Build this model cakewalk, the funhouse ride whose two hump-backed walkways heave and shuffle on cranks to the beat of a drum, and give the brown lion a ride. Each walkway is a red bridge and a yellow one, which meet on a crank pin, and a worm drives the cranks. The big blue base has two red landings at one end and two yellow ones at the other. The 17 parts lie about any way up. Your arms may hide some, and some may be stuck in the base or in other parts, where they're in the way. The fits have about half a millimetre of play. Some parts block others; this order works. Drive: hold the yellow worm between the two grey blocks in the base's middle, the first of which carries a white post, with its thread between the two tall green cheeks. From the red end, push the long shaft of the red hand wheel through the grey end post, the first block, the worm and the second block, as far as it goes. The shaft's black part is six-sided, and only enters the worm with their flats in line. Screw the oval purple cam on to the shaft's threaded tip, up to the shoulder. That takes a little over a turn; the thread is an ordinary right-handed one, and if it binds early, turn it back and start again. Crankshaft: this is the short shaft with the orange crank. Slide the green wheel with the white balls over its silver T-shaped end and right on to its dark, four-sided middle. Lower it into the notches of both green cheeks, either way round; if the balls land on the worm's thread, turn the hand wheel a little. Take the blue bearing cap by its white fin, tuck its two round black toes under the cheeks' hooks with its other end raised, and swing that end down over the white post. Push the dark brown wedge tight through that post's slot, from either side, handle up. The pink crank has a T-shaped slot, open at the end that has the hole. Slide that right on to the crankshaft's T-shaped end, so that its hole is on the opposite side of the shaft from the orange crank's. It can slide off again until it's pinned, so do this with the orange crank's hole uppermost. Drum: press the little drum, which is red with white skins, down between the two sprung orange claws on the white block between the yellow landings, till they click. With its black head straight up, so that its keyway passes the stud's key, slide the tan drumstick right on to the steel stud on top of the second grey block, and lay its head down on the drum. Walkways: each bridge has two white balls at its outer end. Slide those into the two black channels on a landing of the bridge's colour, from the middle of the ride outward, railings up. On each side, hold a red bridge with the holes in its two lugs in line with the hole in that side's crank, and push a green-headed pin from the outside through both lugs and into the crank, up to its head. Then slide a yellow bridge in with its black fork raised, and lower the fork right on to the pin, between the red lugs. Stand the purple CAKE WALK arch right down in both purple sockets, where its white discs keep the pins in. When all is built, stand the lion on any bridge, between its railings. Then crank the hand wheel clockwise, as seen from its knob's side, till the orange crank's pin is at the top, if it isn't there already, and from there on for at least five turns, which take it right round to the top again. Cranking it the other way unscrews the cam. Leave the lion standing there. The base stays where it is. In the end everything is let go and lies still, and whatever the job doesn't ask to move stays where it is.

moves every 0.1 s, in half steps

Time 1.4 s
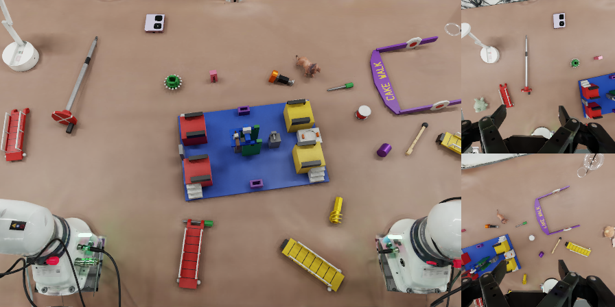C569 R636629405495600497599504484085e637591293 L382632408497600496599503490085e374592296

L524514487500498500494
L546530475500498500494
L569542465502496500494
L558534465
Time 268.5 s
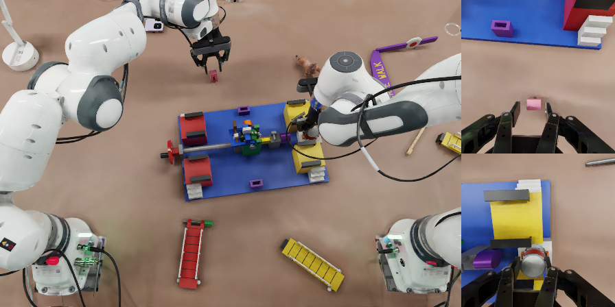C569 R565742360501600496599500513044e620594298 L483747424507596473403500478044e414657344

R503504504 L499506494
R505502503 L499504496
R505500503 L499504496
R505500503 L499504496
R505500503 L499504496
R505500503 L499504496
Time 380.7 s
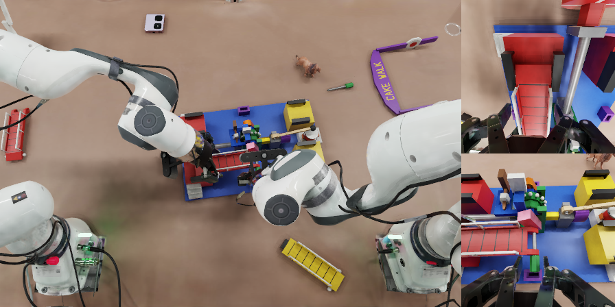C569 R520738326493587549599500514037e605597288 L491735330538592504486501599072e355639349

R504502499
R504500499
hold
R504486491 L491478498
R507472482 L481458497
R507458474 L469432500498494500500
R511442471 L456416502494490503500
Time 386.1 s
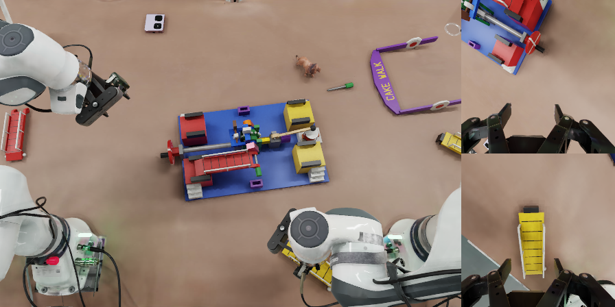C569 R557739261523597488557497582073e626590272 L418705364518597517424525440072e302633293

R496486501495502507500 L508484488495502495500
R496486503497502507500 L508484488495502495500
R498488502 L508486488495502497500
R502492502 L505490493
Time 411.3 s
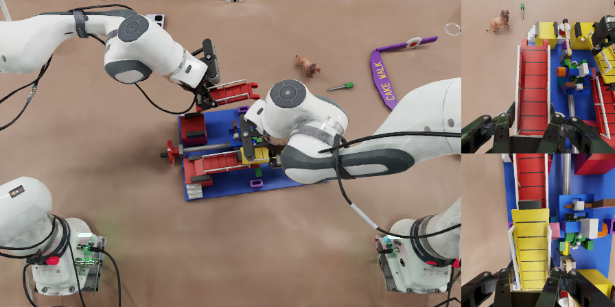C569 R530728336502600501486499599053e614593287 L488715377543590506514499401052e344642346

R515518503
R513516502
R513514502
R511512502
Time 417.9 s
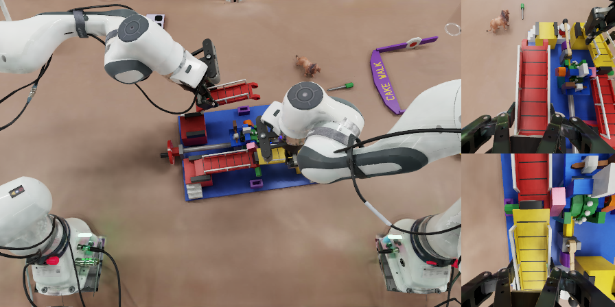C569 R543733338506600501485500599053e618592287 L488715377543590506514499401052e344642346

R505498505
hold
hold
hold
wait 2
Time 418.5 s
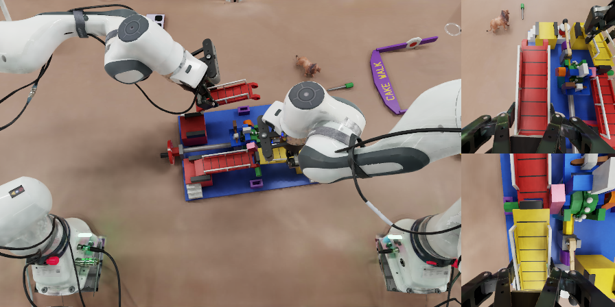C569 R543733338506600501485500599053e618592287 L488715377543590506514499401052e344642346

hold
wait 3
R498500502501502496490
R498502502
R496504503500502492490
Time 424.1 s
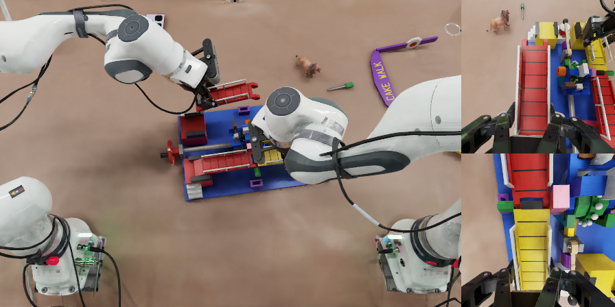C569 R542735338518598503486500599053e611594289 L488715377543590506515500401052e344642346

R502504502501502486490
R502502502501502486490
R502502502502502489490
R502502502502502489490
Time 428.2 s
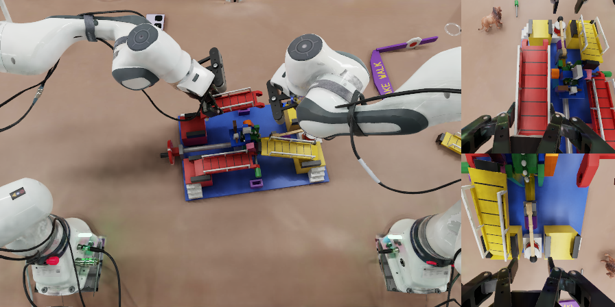C569 R557722363521598502484501599052e618593291 L492719372542591505514499401052e348643348

R569490540497494507500 L528528499
R571494544498494509500 L523528502
R571496544498494509500 L519528505
R576498549498492509500 L517532505503498495490
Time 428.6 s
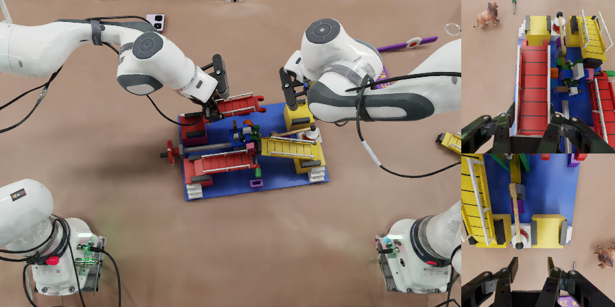C569 R565722372519598502483501599051e620593293 L493724371541591505514499401052e350643349

R564498535497494507500 L517528503501498494490
R564502537497494507494 L516526501
R565506541497494507494 L516526497
R571510552495494507494 L515526495
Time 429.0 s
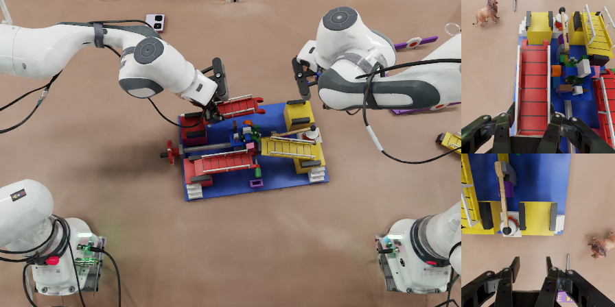C569 R574722380518598502482501598046e621593295 L493727371542591506514500401052e350644349

R559508542495494507500 L515522495
R558510546495494507500 L515520491
R554510551496496509500 L513518492
R558512558496496511500 L512518490
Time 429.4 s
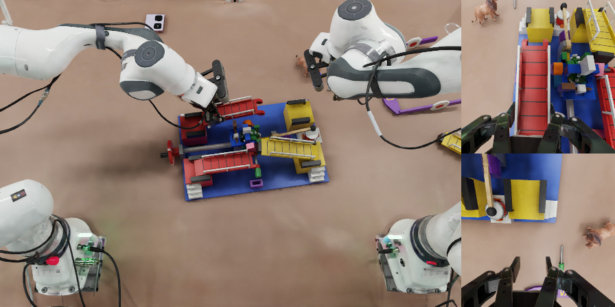C569 R583724389518598502480501598045e621594298 L492730372541591506515500401052e351645349

R547510544496498511500 L512516488
R548514548494496509495 L512514486
R550518550494496509495 L511512484
R556520559494496511495 L509512482
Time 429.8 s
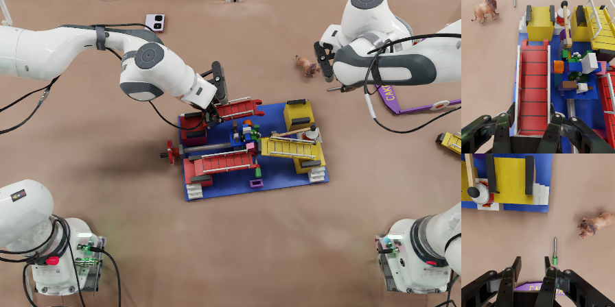C569 R591726397516599501478502598041e619596302 L492731371541591507515500401052e350645349

R545516546496498511500 L509512482
R548522548496498511500 L507514482
R548528550496496511500 L503514483
R551530554496496511500 L501516482e494508501
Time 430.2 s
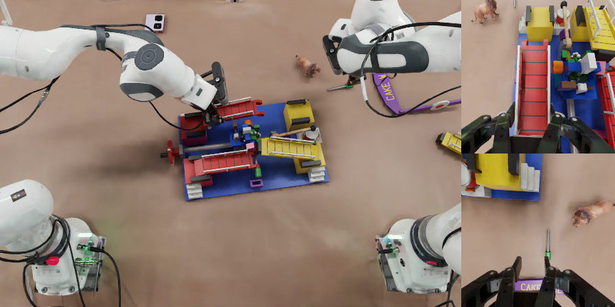C569 R598730405514599500477503597040e617599308 L492731371542591507514501401052e350645349

R545526546498496511500 L501516482e494508501
R538528540498498509500 L499516482
R530528529498498511500 L495516483
R523526524498498511500 L495518483
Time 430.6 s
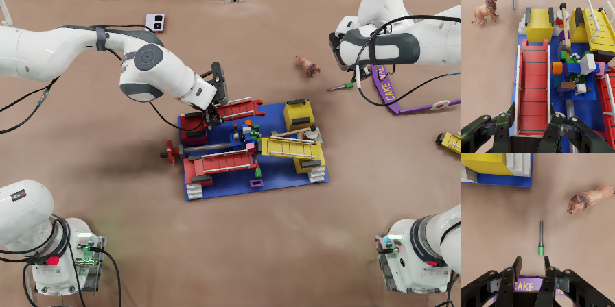C569 R604735411514599499476504597040e615602314 L492731371543590507514500401052e350645349

R520522521498498511500 L495518483
R517518517498498511500 L493518483
R513512514500498510500 L493518483
R510508510500498510500 L493518483
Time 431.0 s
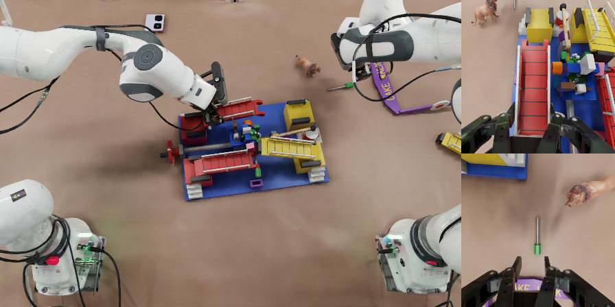C569 R606739414513599499475504597040e614605318 L492731371543590506515500401052e350645349

R510506508500498510500 L492518481
R509504506498498511500 L492518481
R512504508498498511500 L492520481
R509502506500500510500 L493520483
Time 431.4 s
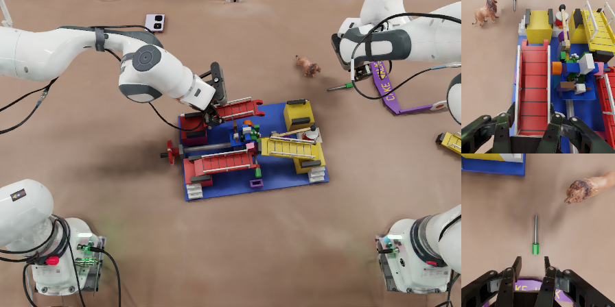C569 R607741415513599499475505597040e613606319 L492730371544590507514501401052e350645349

R507498503500500510500 L493520483
R504494501500500510500 L493520483
R502492498500500510500 L493520483
R502490498500500510500 L493520483
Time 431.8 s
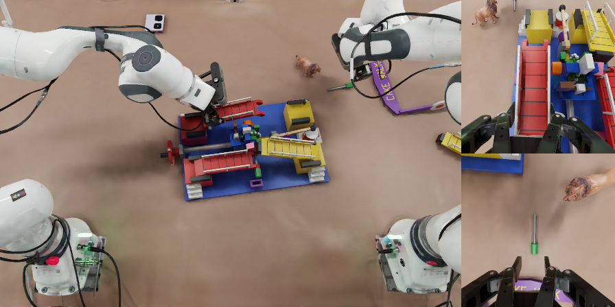C569 R607742416512599499475505597040e613607320 L492730371544589507514501401052e350645349

R504490497500500510500 L493520483
R504490497500500510500 L493520483
R504490497500500510500 L493520483
R504490497500500508500 L493520483
R504490497500500508500 L493520483
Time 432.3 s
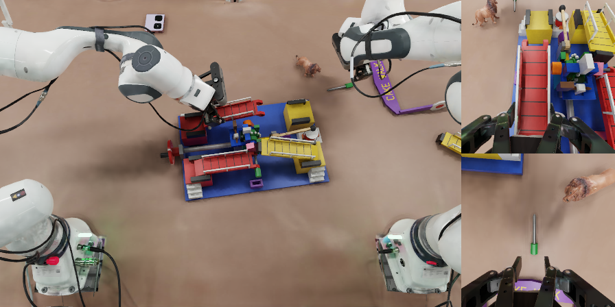C569 R607742416511599498475504597040e613607320 L492730371544589507514501401052e350645349

R504490497500500508500 L493520483
R501492496500498508500 L493520483
R501492496499498506500 L493520483
R501492496501498506500 L493520483
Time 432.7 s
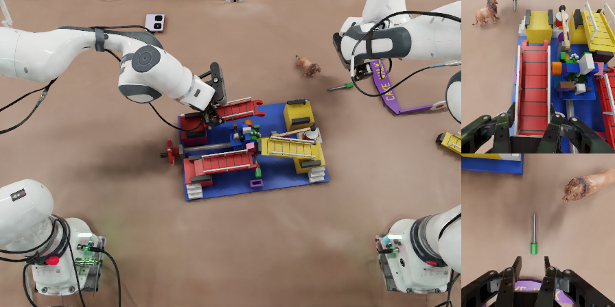C569 R608742416511599498475504597040e614607320 L492731371544589507514501401052e350645349

R501490496 L493520483
R501490496 L493520483
R503492493 L491518483
R503492493 L491518483
R503492493 L498510490496498501490
R503492493 L503502495498498498490
R505512493501502506500 L507504495
R506532491503506506500 L509504494
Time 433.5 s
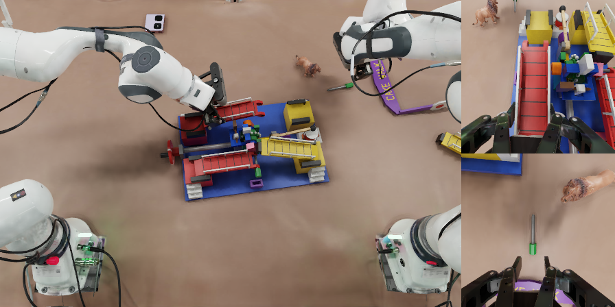C569 R607742417509600499475503597040e614607321 L493731371545589507515500401052e350645349

R508550488505508505500 L511506492
R510560486505506503500 L512510490
R508548486 L512510490
R506540489 L510512488
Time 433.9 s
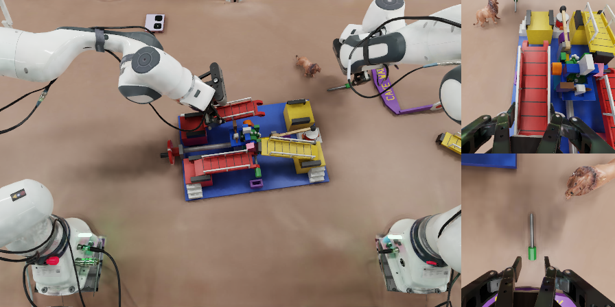C569 R608750416508600501477501597040e613609323 L493731371545589508515501401052e350645349

R504532491 L508514488
R502520491 L508514488
R503520493 L504514487
R503520493 L502516487
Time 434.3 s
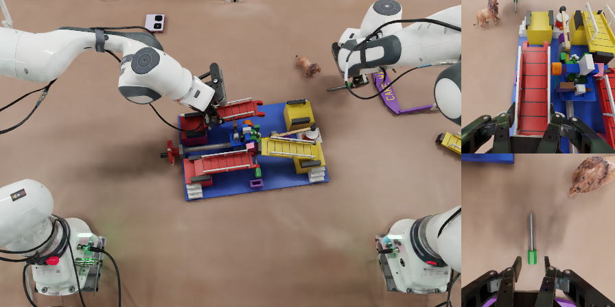C569 R608753416508600501478501597040e612611325 L493731371545589508515501401052e349645349

R503520493 L497516486
R503516493 L497516486
R503516493 L495516487
R503516495 L491516485
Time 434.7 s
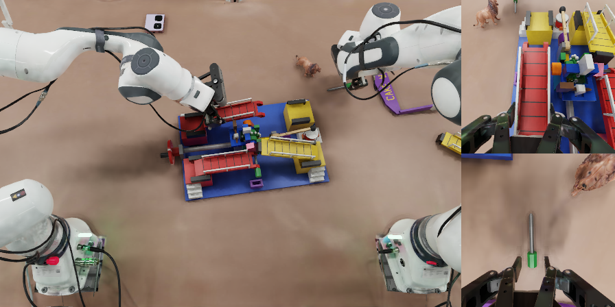C569 R609756416508600501478501598040e612612326 L493731371546589508515501401052e349645349

R503516495 L489516486
R503518495 L487518486
R503514495 L487518486
R503508495 L487518486
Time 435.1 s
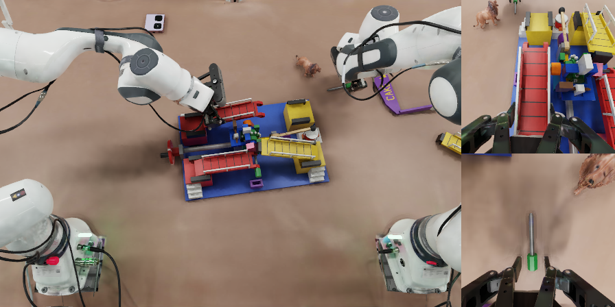C569 R609758416508600501478501598040e612613327 L493731370546588508515501401052e349645349

R502504498 L487518486
L488518488
L490518488
L490518488
L490518488
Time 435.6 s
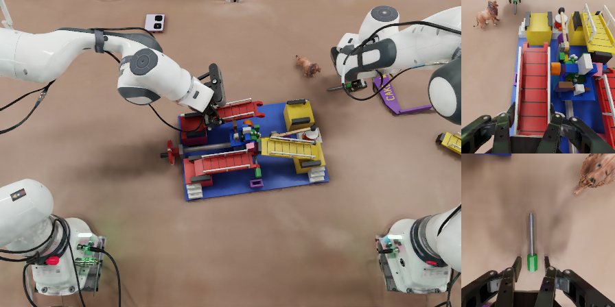C569 R609758416508600501478501598040e612613327 L493731370546588508515501401052e349645349

L490518488
L490518488
R501500496 L490518488
R501500496 L490518488
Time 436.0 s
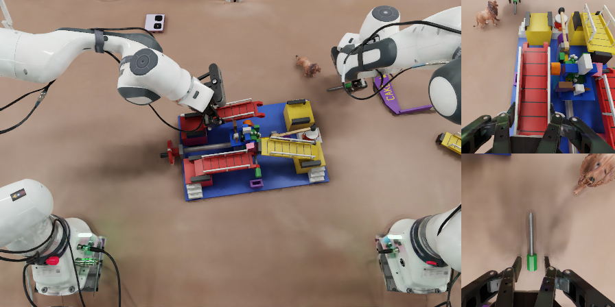C569 R609758416508600501478501598040e612613327 L493731370546588508515501401052e349645349

R501500496 L488518488
R501500496 L488518488
R501500496500502500460 L495506493496498499490
R501500496500502500460 L500496498497498496490
R501500496500502500460 L500494500
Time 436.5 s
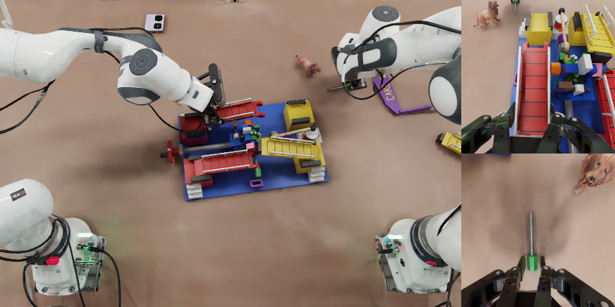C569 R609758416508600501478501598022e612613327 L493731370547588508515501401052e349645349

R501500496500500500474 L506492499
R501500496500500500483 L512492498
R501500496500500500483 L516494497
R501500496500500500483 L520496496
L522500496
L521504494
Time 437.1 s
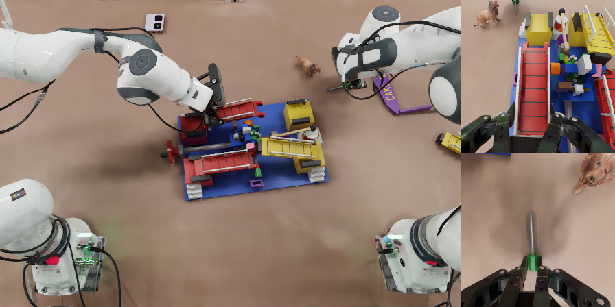C569 R609758416508600501478501598017e612613327 L493731370547588508516500401052e349645349

L519508494
L516512497
L511514496
L509514496
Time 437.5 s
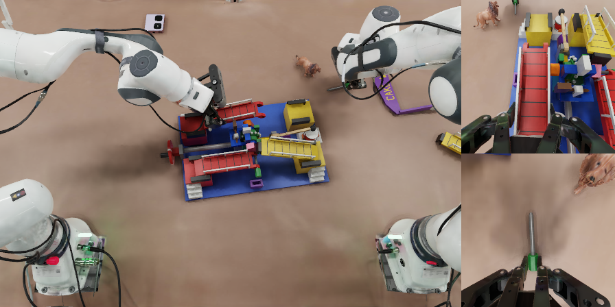C569 R609758416508600501478500598017e612613327 L493731370547588508516501401052e349645349

L509514496
L509514496
L507514497
L507514497
